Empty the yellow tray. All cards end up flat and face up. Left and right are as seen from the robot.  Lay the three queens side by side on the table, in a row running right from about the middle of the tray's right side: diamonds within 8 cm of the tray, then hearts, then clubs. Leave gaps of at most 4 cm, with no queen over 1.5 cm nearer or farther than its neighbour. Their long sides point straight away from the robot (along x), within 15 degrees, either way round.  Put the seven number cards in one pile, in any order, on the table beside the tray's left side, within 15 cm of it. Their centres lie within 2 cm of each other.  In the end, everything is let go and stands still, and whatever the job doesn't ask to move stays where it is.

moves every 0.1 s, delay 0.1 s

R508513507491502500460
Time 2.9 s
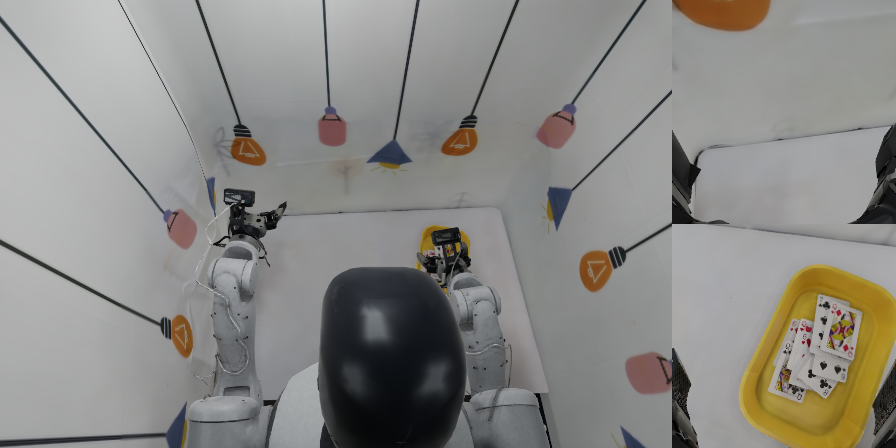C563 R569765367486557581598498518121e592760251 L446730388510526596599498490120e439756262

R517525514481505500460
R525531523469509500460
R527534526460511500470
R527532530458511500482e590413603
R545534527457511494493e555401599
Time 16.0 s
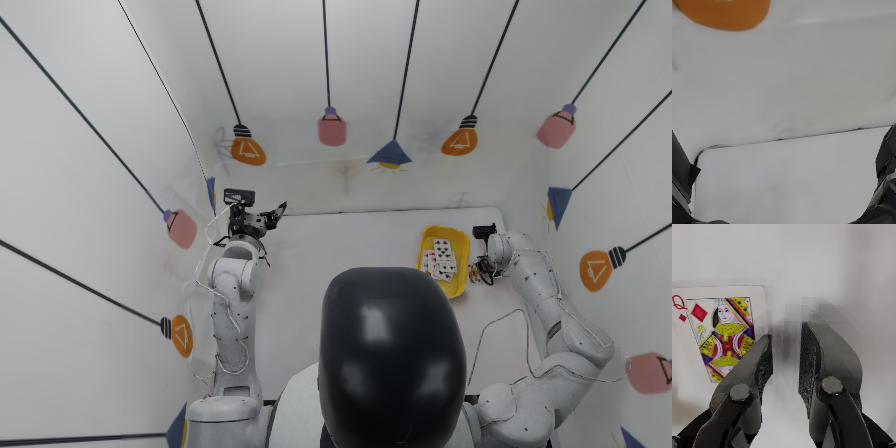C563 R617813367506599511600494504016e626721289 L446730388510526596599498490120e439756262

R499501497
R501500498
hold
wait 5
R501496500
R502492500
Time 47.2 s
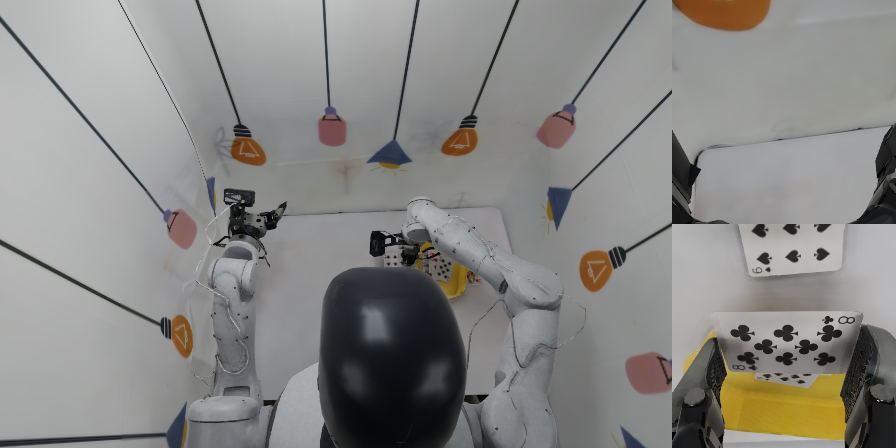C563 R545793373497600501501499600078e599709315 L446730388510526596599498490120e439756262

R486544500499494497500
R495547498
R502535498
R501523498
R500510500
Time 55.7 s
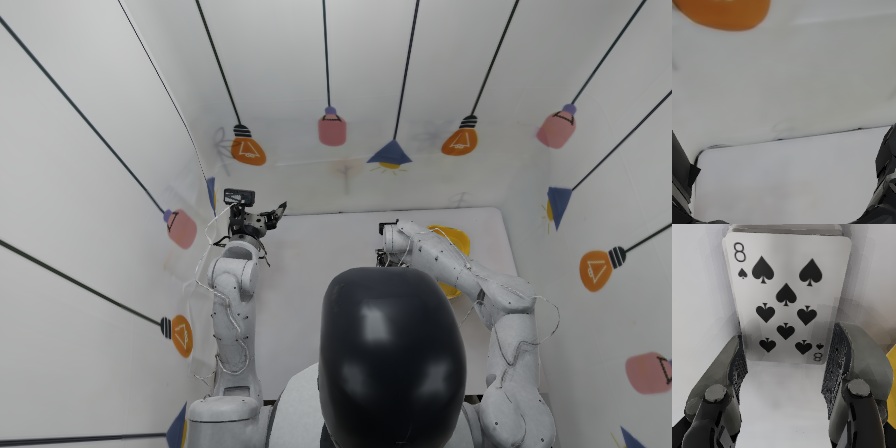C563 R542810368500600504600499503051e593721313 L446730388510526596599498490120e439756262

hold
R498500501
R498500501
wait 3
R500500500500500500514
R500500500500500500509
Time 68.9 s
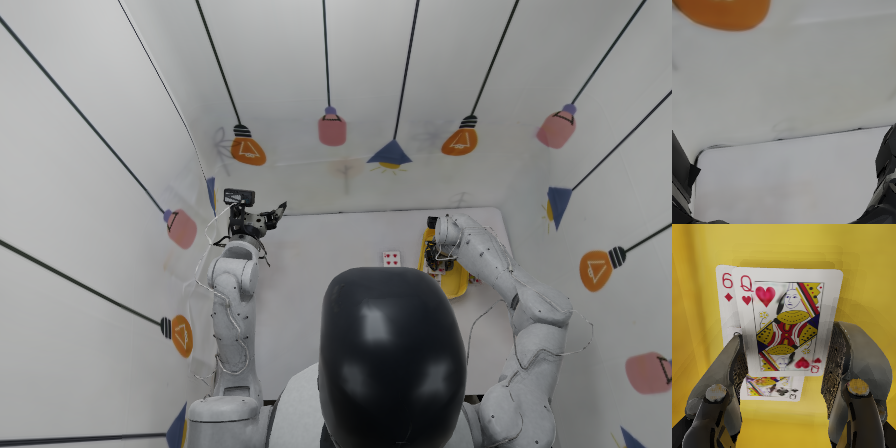C563 R579812373499600502600501493050e611717306 L446730388510526596599498490120e439756262

R500487500
R500473500
R502455502
R505445502
R524457500502498500500
R539472496502497500500
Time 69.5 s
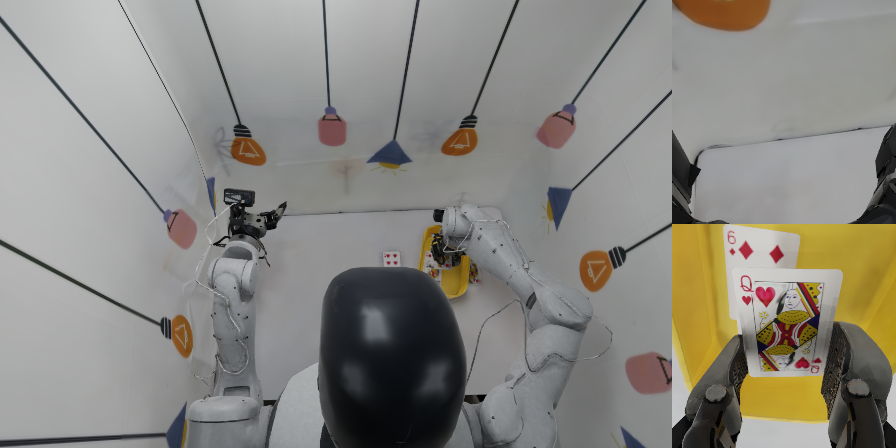C563 R583794372499600502600501494050e618711303 L446730388510526596599498490120e439756262

R556487490500497499500
R562494489500496500500
R564500489500496500500
R562502490500497499500
R546518492500498499500
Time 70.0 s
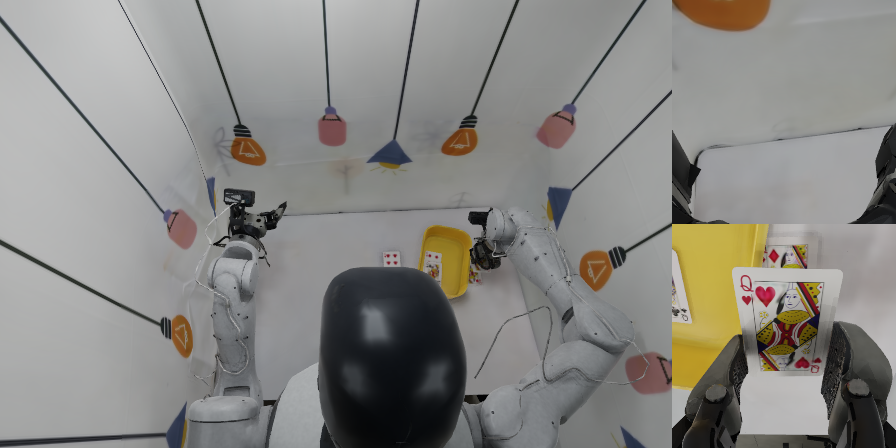C563 R614792366500600502600500502050e628707293 L446730388510526596599498490120e439756262

R532533494501498500500
R514543495
R503545498
R495533500
R496521499
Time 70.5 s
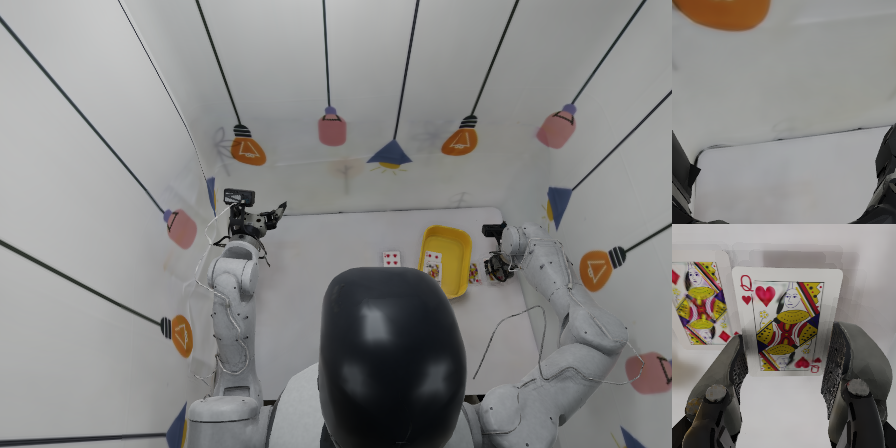C563 R623811364500600502600500503050e628712292 L446730388510526596599498490120e439756262

R497508502
R496503502
R496499502
R496499502
R496499502
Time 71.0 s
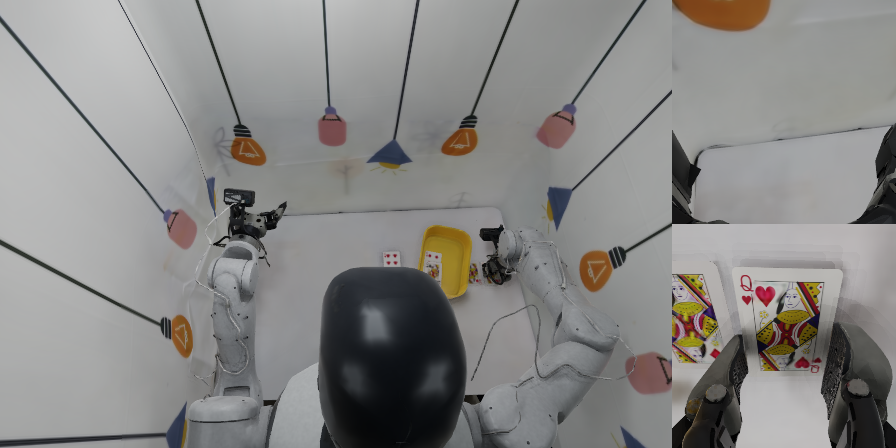C563 R622813364500600502600500503050e626713293 L446730388510526596599498490120e439756262

R497499502
R497499502
R497499501
R498499501
hold
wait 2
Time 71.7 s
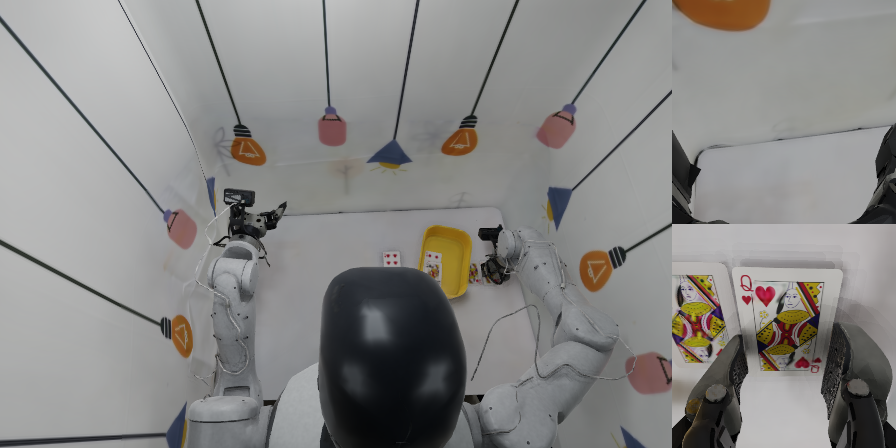C563 R622813364500600502600500503050e626713293 L446730388510526596599498490120e439756262

hold
R501500500
R502500500
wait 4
R501500500500500500537
R500500500500500500537
R500500500500500500526
R500500500500500500507
hold
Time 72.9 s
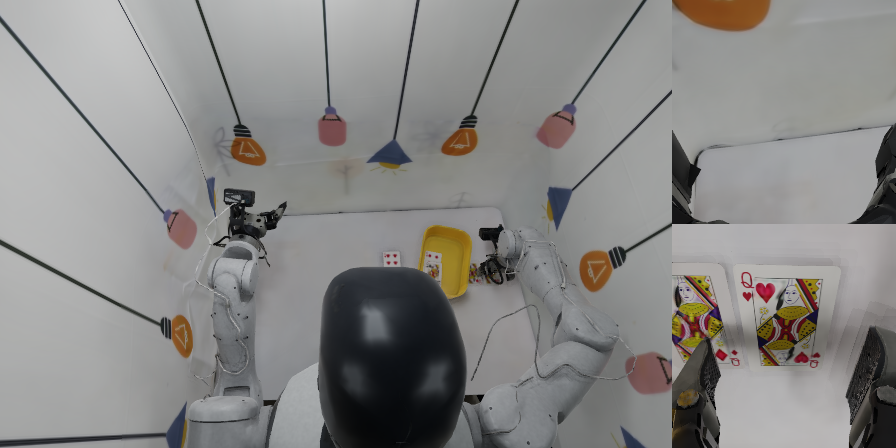C563 R622813364500600502600500503086e627712293 L446730388510526596599498490120e439756262

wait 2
R500484500
R500468500
R497455502500496499500
R493452502500491499500
R477463503501479500500
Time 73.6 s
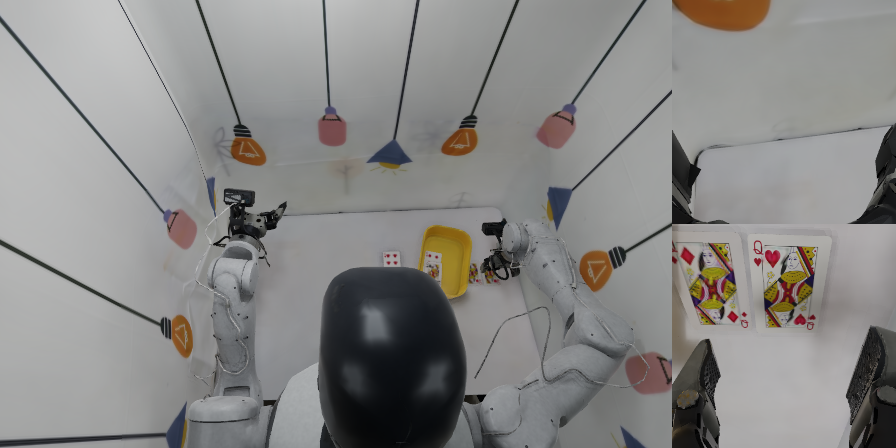C563 R620797364500600501600500509086e630708291 L446730388510526596599498490120e439756262

R465476502502470501500
R454491498501461500500
R452499498500456499500
R448503498500455500500
R449503500501455500500
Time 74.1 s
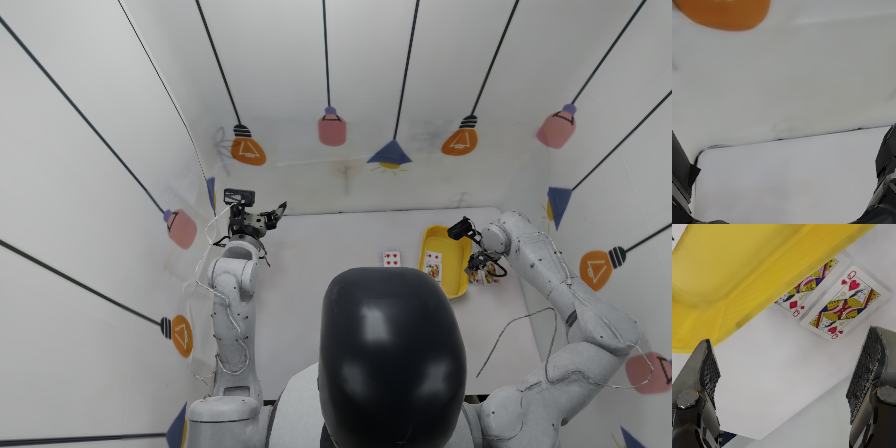C563 R599792364498600503570500572086e628705294 L446730388510526596599498490120e439756262

R449503499500457500500
R447502498500459500500
R455502499501470500500
R464502499500480500500
R482502499500490499500
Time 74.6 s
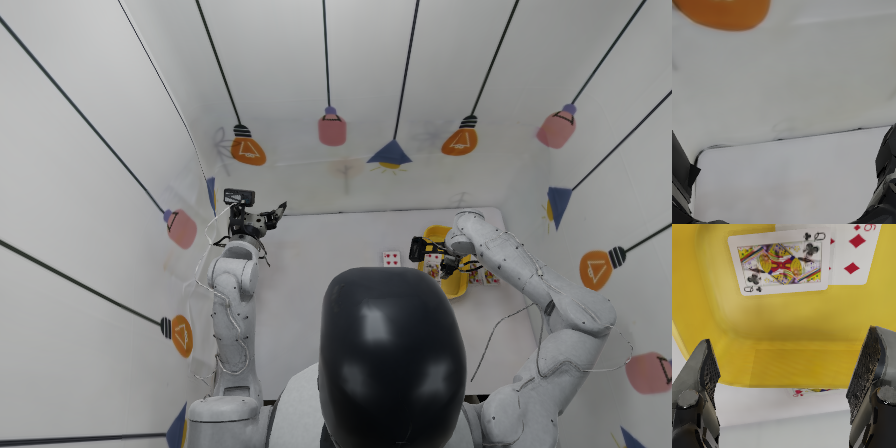C563 R576793364496600502515499599086e622706301 L446730388510526596599498490120e439756262

R494501500
hold
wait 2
R501515499
R501529499499501499500
R501541496
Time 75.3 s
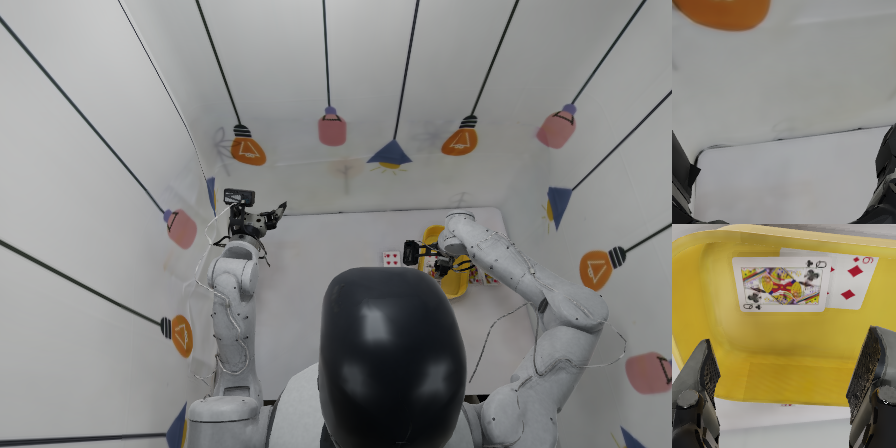C563 R575798365497600502513498599086e619708303 L446730388510526596599498490120e439756262

R501543497
R501534496
R501524496
R500514499
R500510499
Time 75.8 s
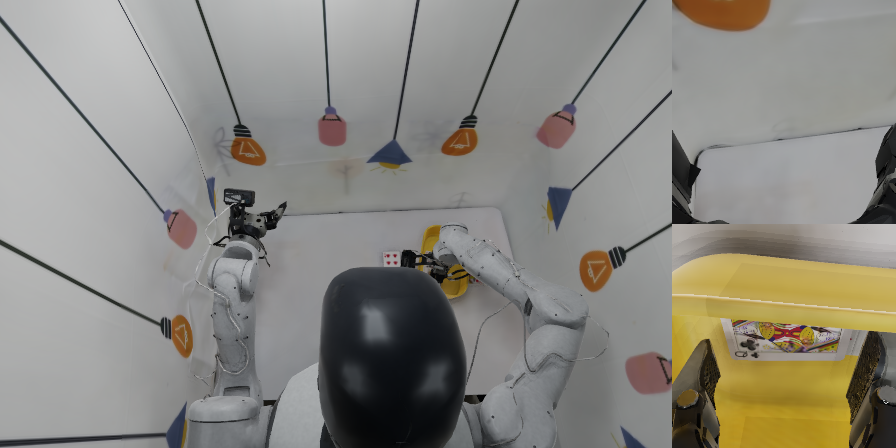C563 R575812364498600501514499599086e615714304 L446730388510526596599498490120e439756262

R500505499
R500502499
hold
hold
R500501500500500500495
R500501501500500500495
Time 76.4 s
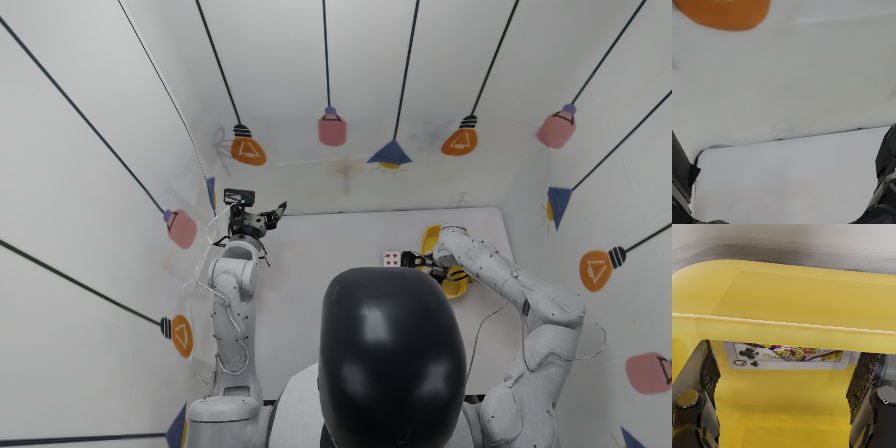C563 R575813364498600501514499599085e614715304 L446730388510526596599498490120e439756262

R500501502500500500495
R500500502499500500495
R500500502499500500495
R500500501500500500495
R500500500500500500495
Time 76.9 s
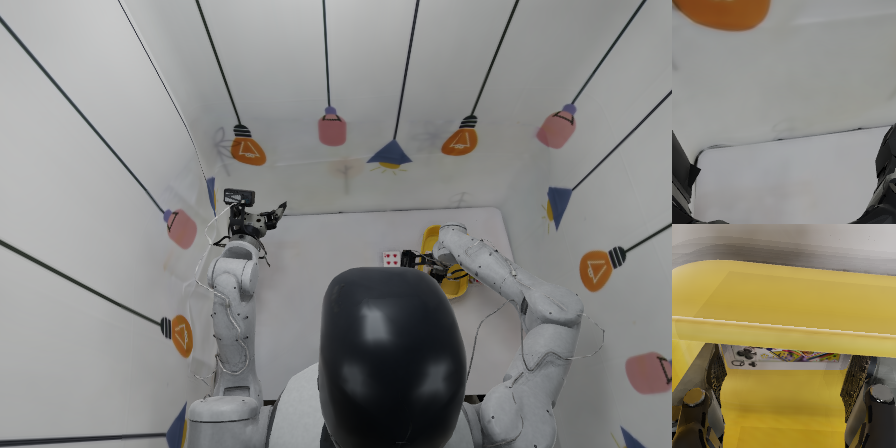C563 R575813365498600501514500599078e614715305 L446730388510526596599498490120e439756262

R500500500500500500495
R500497499500500500495
R500493499500500500508
R500494500
R500497502
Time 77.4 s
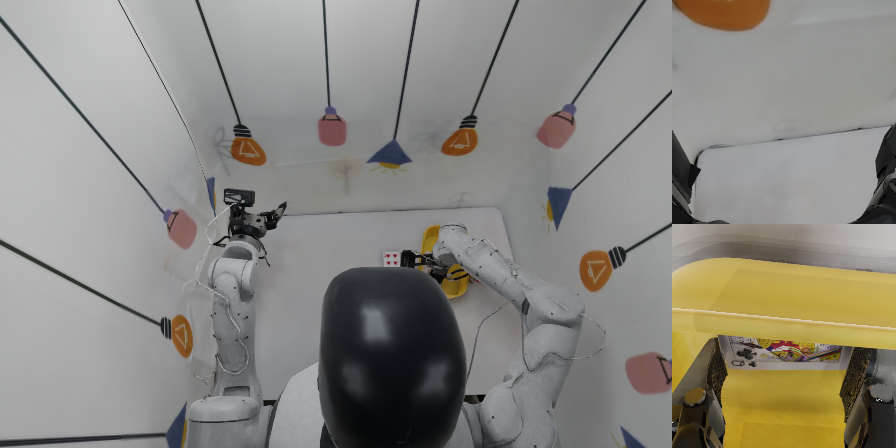C563 R575812364498600500513500599077e614714305 L446730388510526596599498490120e439756262

R500499502
hold
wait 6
R500485500
R500471500
R501456502
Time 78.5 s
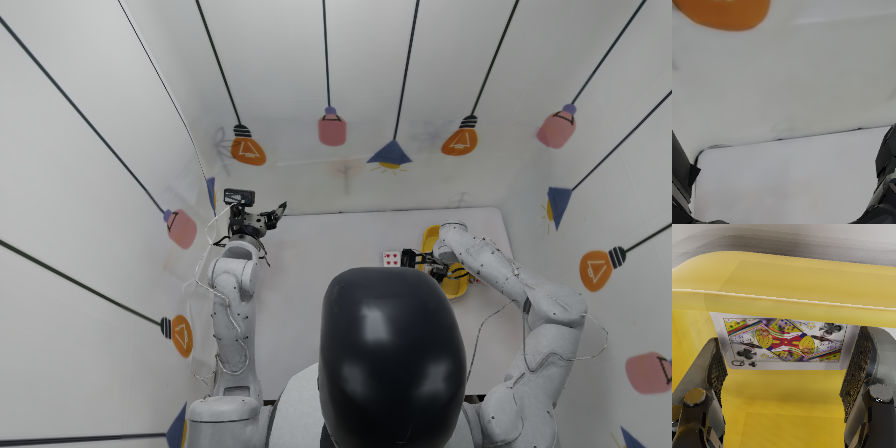C563 R575806364498600500514500599077e616712304 L446730388510526596599498490120e439756262

R501450501
R513461503501498499500
R526476503501497498500
R548491501501498496500
R561498500501497496500
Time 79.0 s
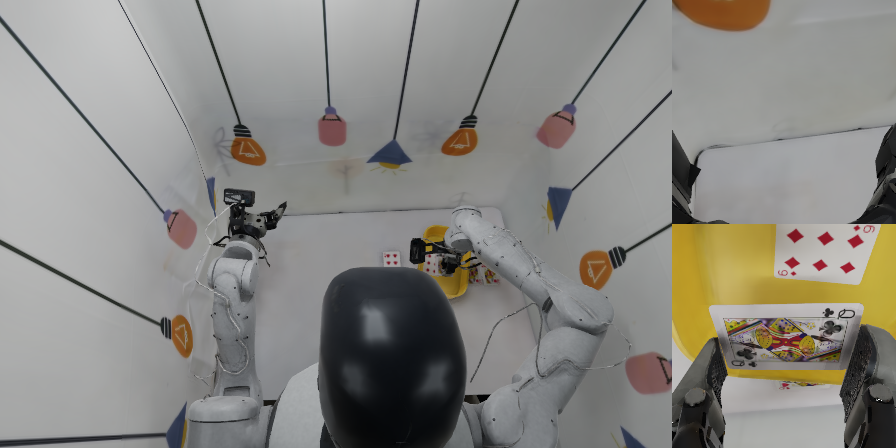C563 R588790365501600501509498600077e624704300 L446730388510526596599498490120e439756262

R569501499500497495500
R571500500500497494500
R569500501500496495500
R569500501500497495500
R570499501500496494500
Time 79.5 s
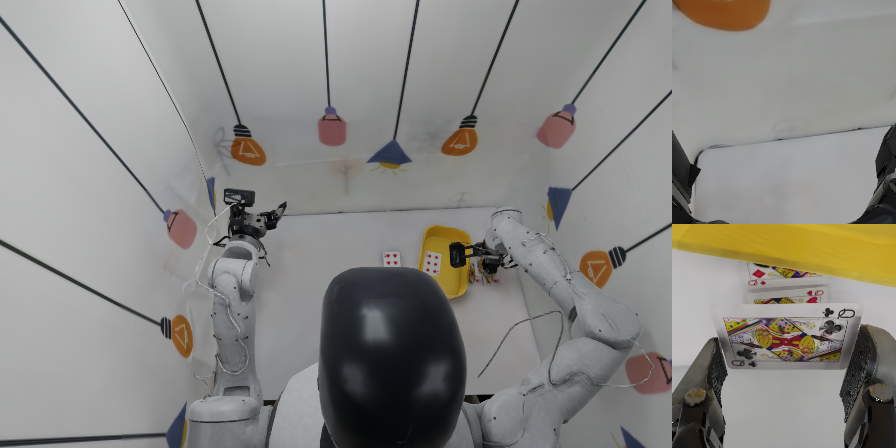C563 R616792365506600502502498600077e629699295 L446730388510526596599498490120e439756262

R566498501501497494500
R541518499500498495500
R522536498499499497500
R510546496e484517518
R509546496e482518517
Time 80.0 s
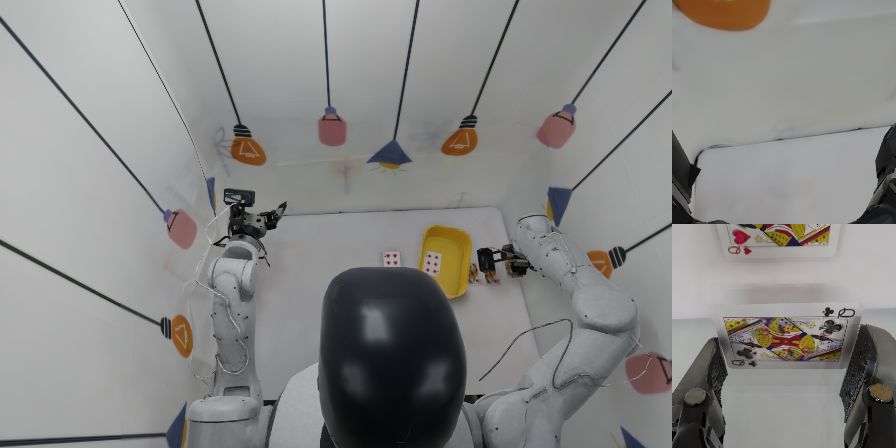C563 R635804367512599504498496600077e626695299 L446730388510526596599498490120e439756262

R508533496
R506522495
R503510497
R502504498
R501501499
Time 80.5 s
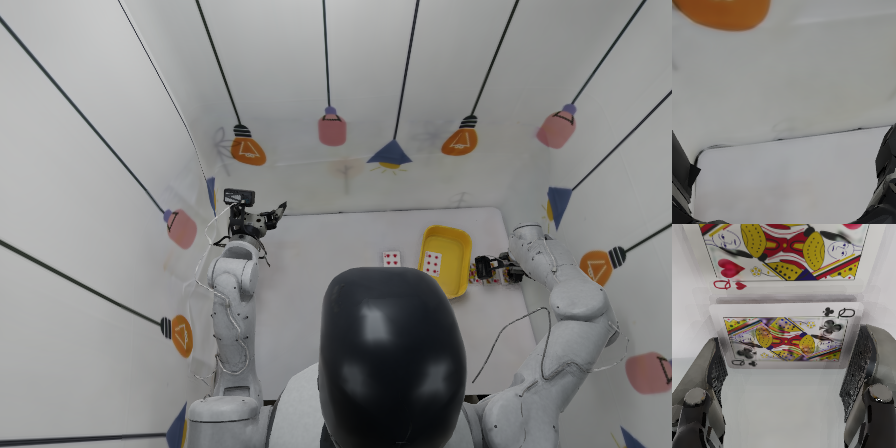C563 R637811366513599503498497600077e622700302 L446730388510526596599498490120e439756262

R501501498
R501502498
R501502498
hold
hold
hold
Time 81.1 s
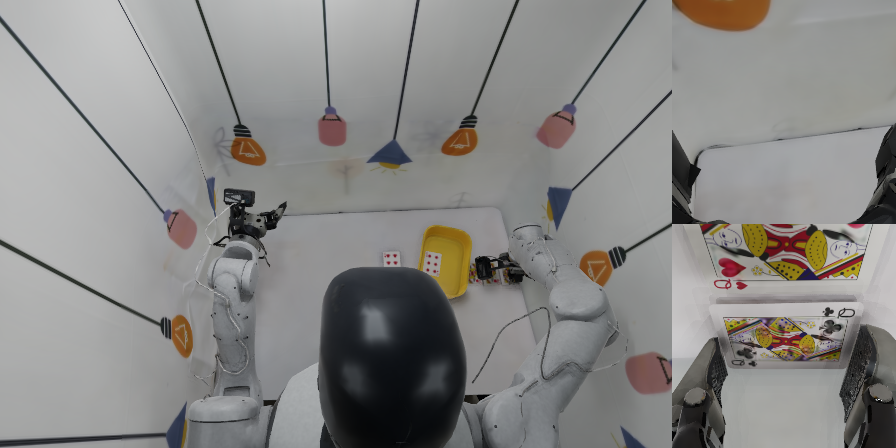C563 R637812365513599502498498600077e622700303 L446730388510526596599498490120e439756262

hold
R502501500500501500500
R502502500
R500503501
R498502501
Re497496503
Re497496503
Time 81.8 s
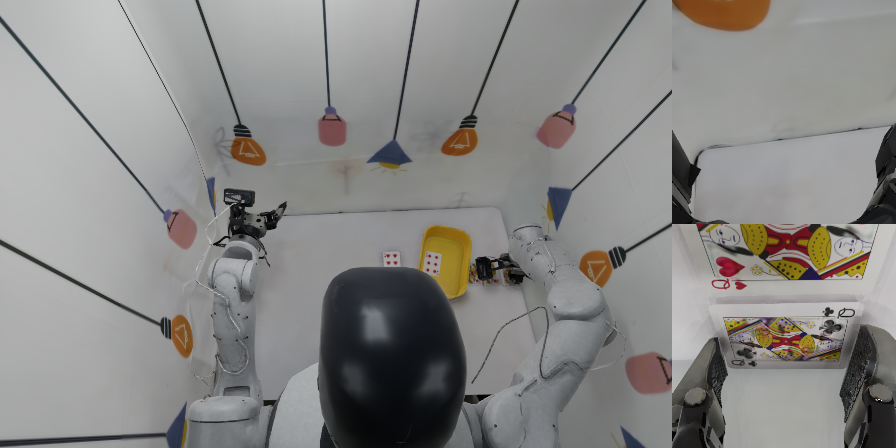C563 R637813365513599502499498600077e621700303 L446730388510526596599498490120e439756262

hold
hold
hold
hold
hold
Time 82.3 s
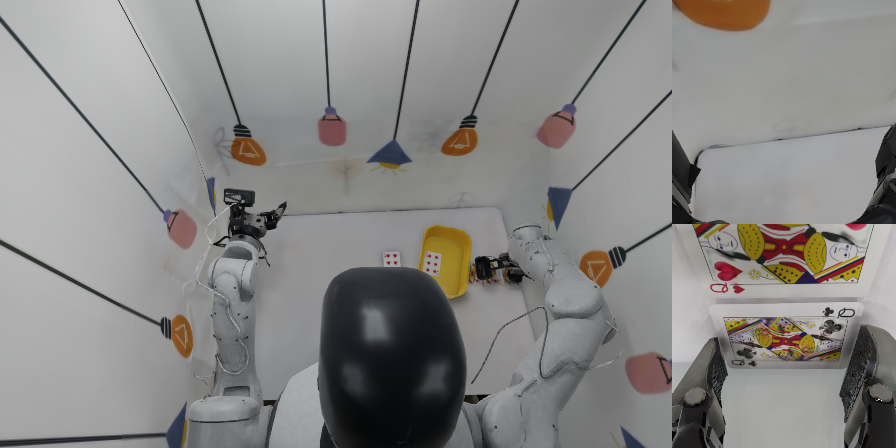C563 R637813365513599502499498600077e621700304 L446730388510526596599498490120e439756262

hold
hold
hold
R500500501501500500514
R500500500501500500510
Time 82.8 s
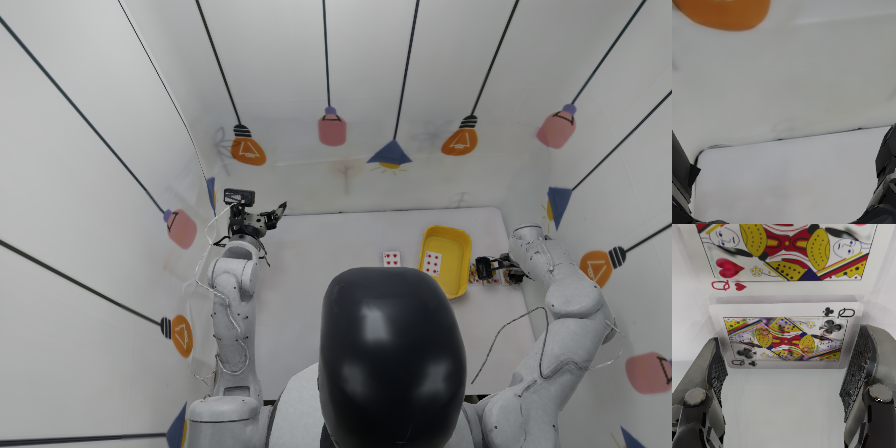C563 R637813366513599503499497600081e621699303 L446730388510526596599498490120e439756262

R500500499500500500506
hold
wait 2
R500482500
R500463500
R498450503501501501500
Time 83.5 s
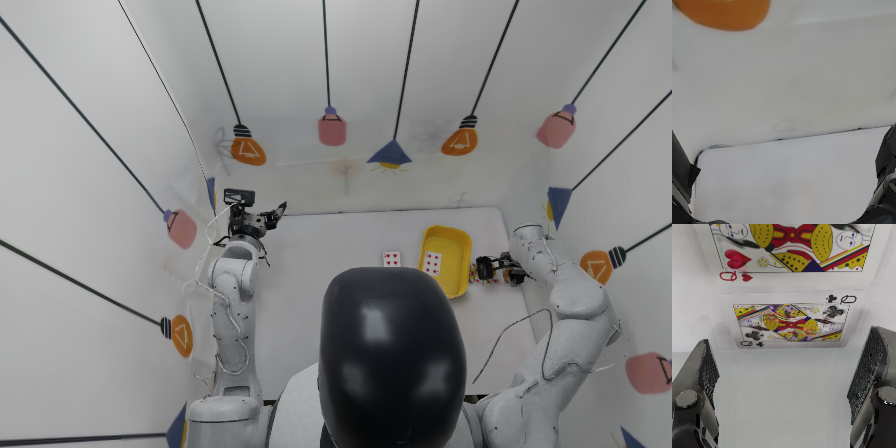C563 R638806365514599502499498600088e622696302 L446730388510526596599498490120e439756262

R496446503501502502500
R480463505501503503500
R465481507501504503500e494482505
R443496507500504505500e484487515
R434499509500505505500
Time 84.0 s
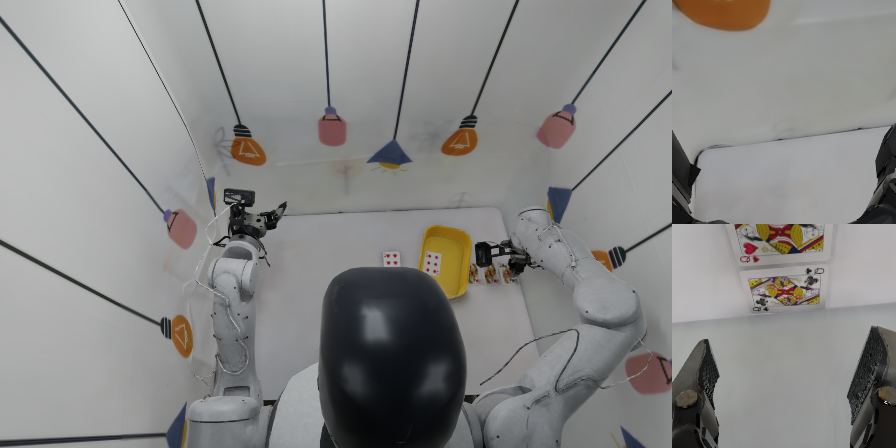C563 R621791368507600502508498600088e623686301 L446730388510526596599498490120e439756262

R428502508500506506500
R427502508500506506500
R429503506499505506500
R431503506499505505500
R445503505499503503500
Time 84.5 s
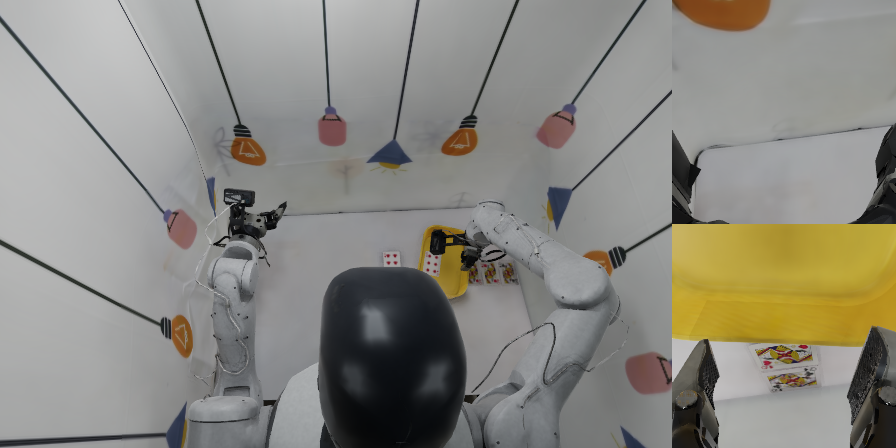C563 R588792371497600501520499598088e614684309 L446730388510526596599498490120e439756262

R458502504500501502500e486510510
R480502503e496508503
R491501500
hold
hold
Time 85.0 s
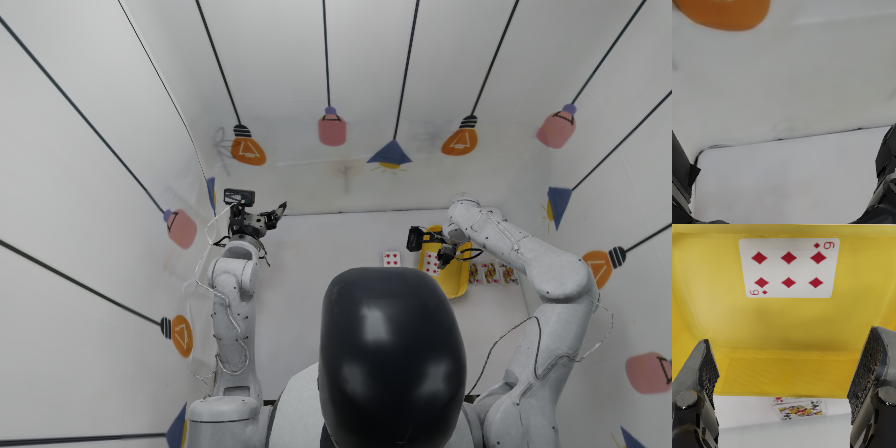C563 R578794373495600502521500598088e608689313 L446730388510526596599498490120e439756262

hold
R500515501500501501500
R500530501500501502500
R502541498500500502500
R502544498
R502534498
R501524498
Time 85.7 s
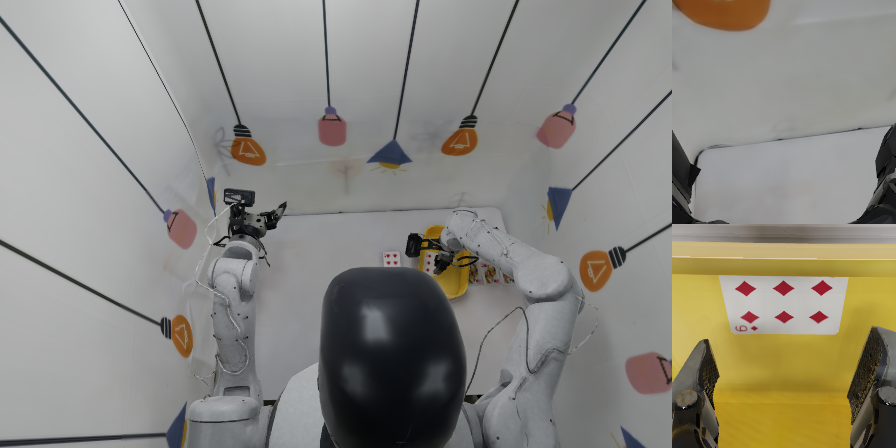C563 R578811373492600502521500598088e605697314 L446730388510526596599498490120e439756262

R501514500e498513500
R500510499e499510499
R500505499
R502502500
hold
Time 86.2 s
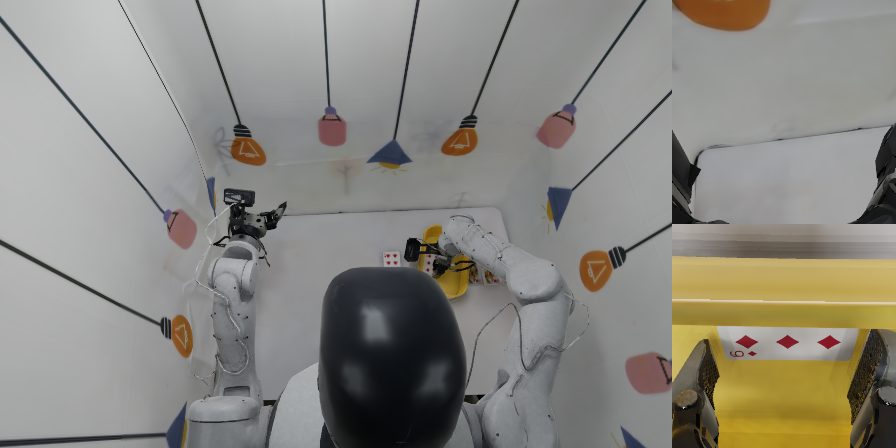C563 R578814373493600502521500598088e604701315 L446730388510526596599498490120e439756262

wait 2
R500500500500500500495
R500500500500500500495
R500500500500500500495
R500500500500500500495
R501501500500500500495
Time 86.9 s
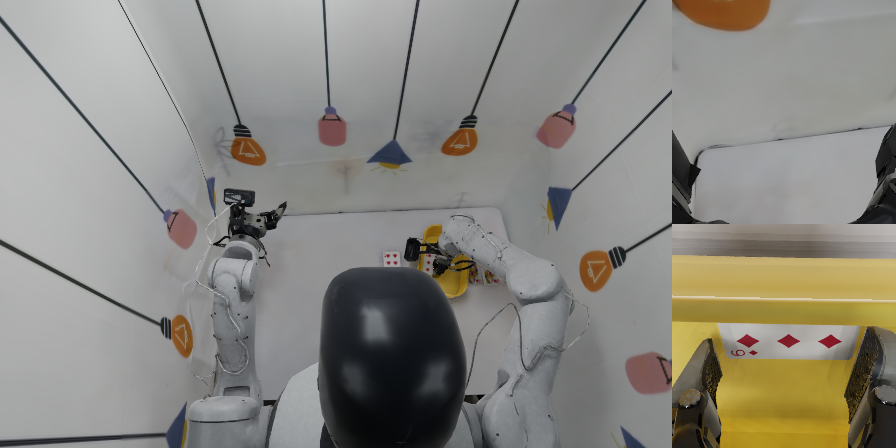C563 R578814373492600502521500598082e604701315 L446730388510526596599498490120e439756262

R501501500500501500495
R501501500500501500495
R501501499500500500495
R501501499500500500495
R501501499500500499495
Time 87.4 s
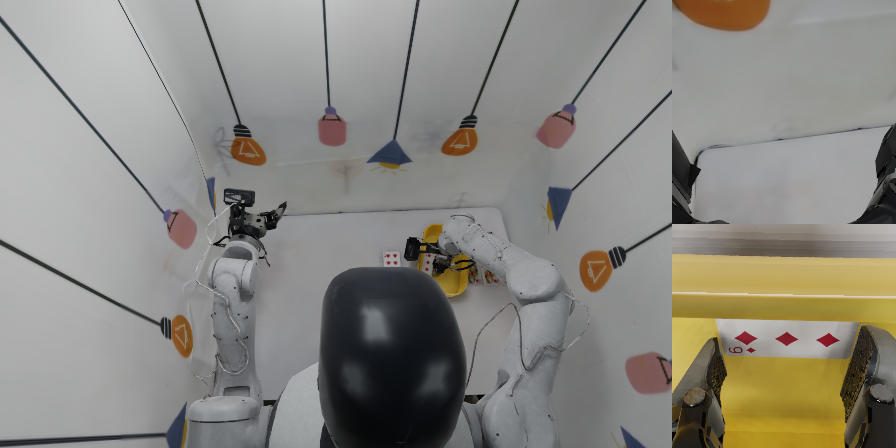C563 R578813373492600502521500598077e604701315 L446730388510526596599498490120e439756262

R501501499500500499495
R502501499500500500508
R502501499
R502501499
R502501499
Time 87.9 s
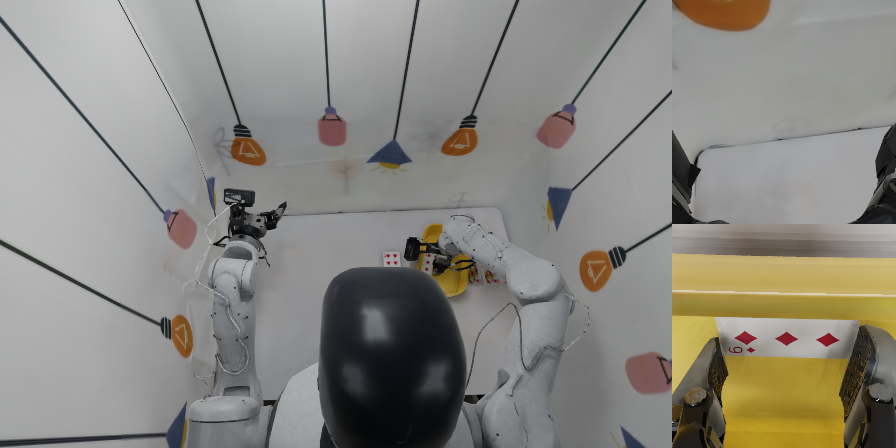C563 R578813373492600502521500598076e604701314 L446730388510526596599498490120e439756262

R502501499
R502501499
R501501499
R501501499
R502498499
R502494499
R501495499
R500497501
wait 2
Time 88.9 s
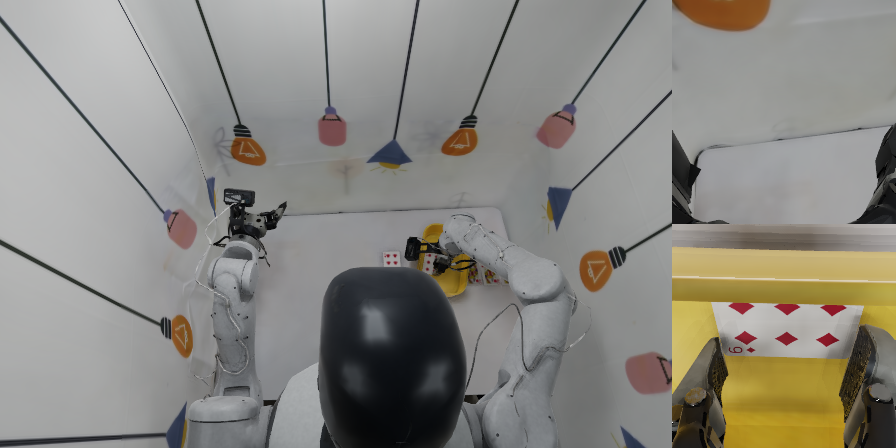C563 R578812373492600502521500598076e606698314 L446730388510526596599498490120e439756262

R500484500
R500469500
R496454502500499500500
R491447502500497500500
R471459503501493500500
R456474502501491500500e489493506
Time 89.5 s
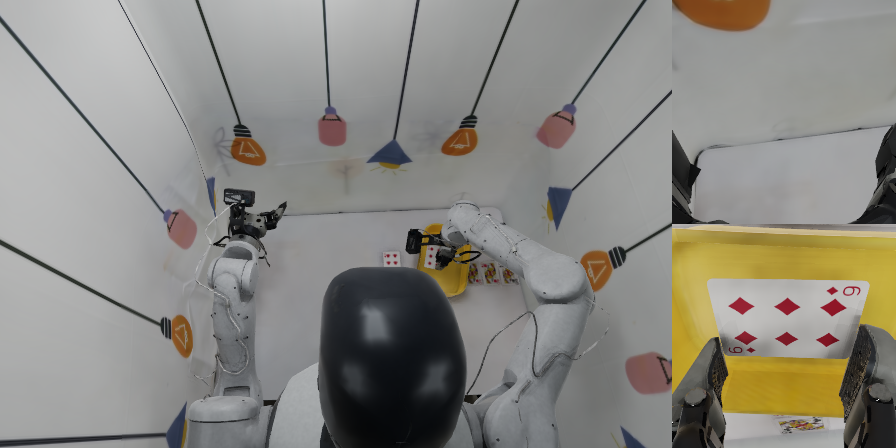C563 R574793373493600501518500598076e606690314 L446730388510526596599498490120e439756262

R441490499501488500500e476504512
R434497499500487500500
R443512498500488499500
R456523500500491500500
R478538499500495500500
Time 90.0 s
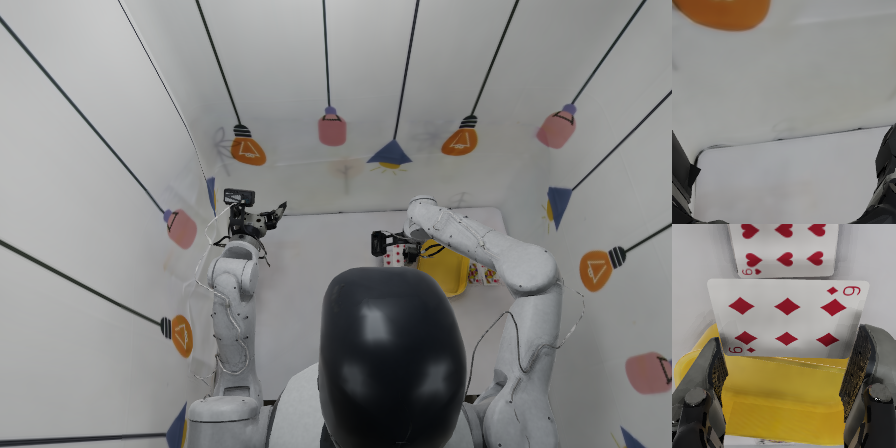C563 R546797374494600501497499600076e594694319 L446730388510526596599498490120e439756262

R490545499
R499537497
R500525497e493522499
R500511500e497513499
R499504499
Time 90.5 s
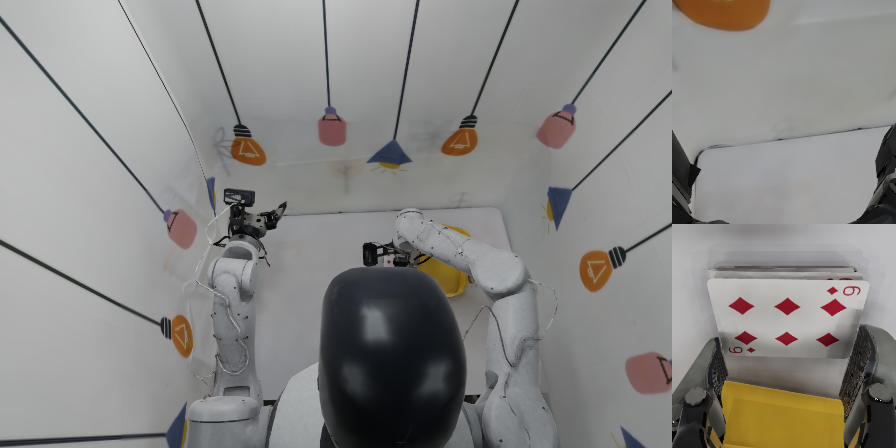C563 R545810373494600501496499600076e588703320 L446730388510526596599498490120e439756262

hold
hold
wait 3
R500500500500500499514
R500500500500500499511
R499500500500500500506
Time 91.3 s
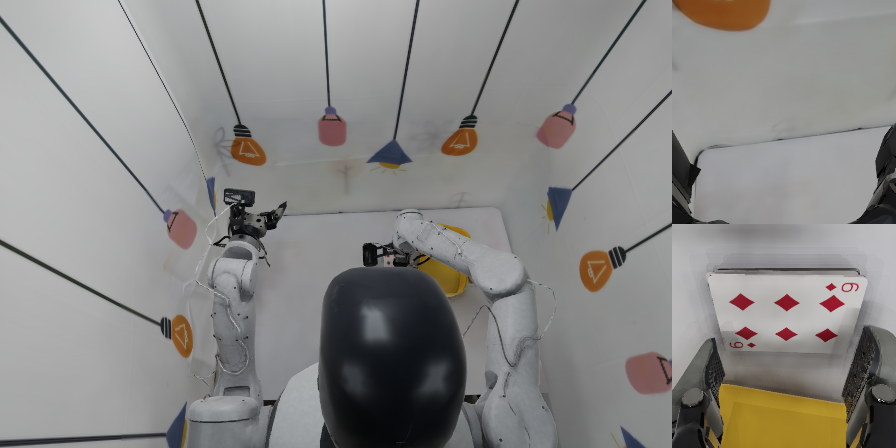C563 R545810373495600501496499600087e588703320 L446730388510526596599498490120e439756262

hold
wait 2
R500482500
R500464500
R499452495502505503500
R499452486503511505500
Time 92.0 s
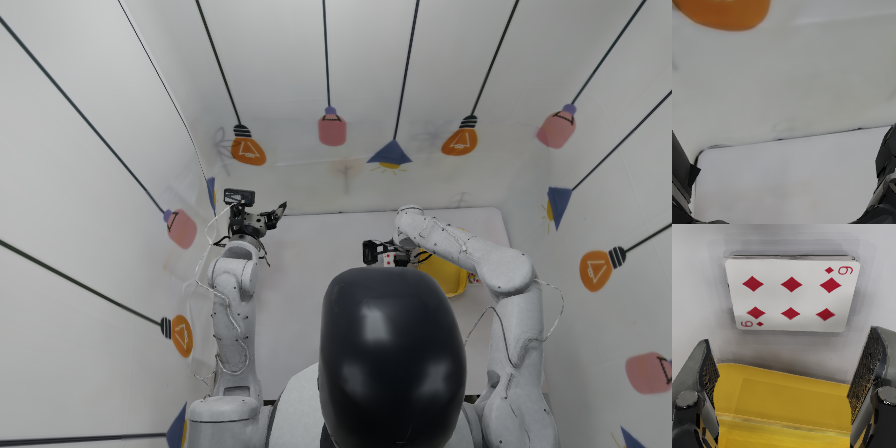C563 R544799372493600502500498600087e595698318 L446730388510526596599498490120e439756262

R499466467505524509500
R497479455508535513500
R498490444507538515500e561513463
R497494463504523510500e537516475
R496497462504524510500
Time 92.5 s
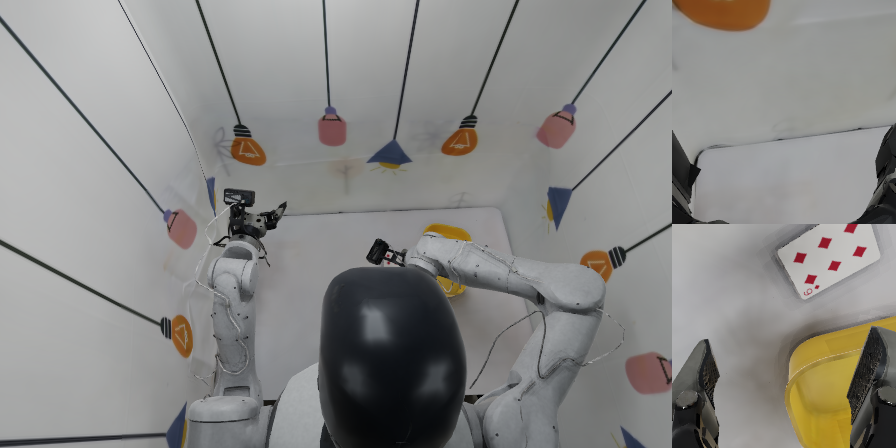C563 R544789354481596520551492586087e617694307 L446730388510526596599498490120e439756262

R498497478505520507500
R497498458504524510500
R498494452508538514500
R496497443505531513500e520535470
R497498450501518511500e520549458
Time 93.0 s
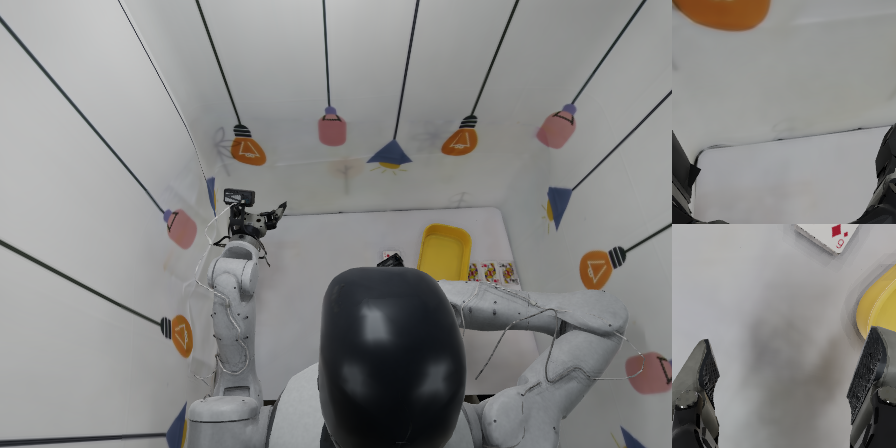C563 R543786337482588544589496545087e627705295 L446730388510526596599498490120e439756262

R497499472500509505500
R500503487499505501500
R498504494499503501500e497525485
R497502495
hold
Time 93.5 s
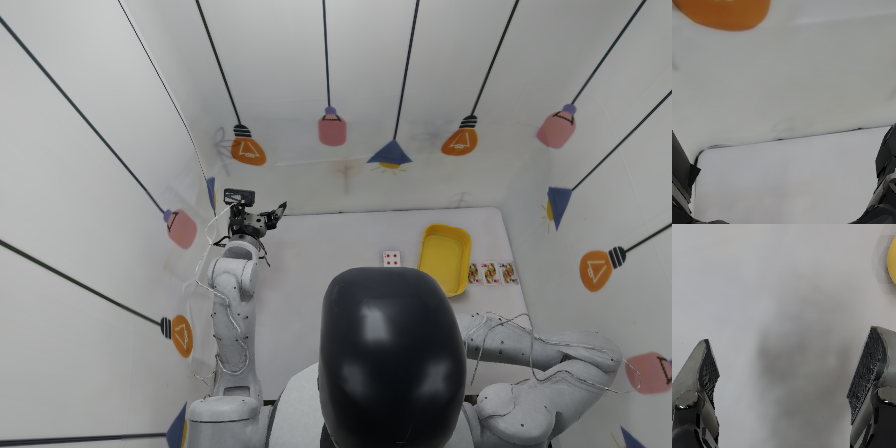C563 R543786330481587546593500537087e630722282 L446730388510526596599498490120e439756262

hold
hold
hold
hold
hold
